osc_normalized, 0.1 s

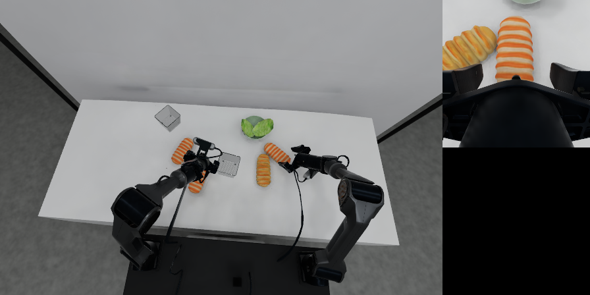R 443 -250 66, 41 50 -77, 77 -63 0, 91. L 378 133 129, 51 -6 -86, 28 96 10, 90. Camera 51 44 1047, 39 2 -92, 7 -100 1

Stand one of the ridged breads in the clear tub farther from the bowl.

[0.000, 0.000, 0.000, 0.000, 0.000, 0.000, -0.80, 0.011, 0.076, -0.017, -0.019, -0.008, -0.016, -0.81]
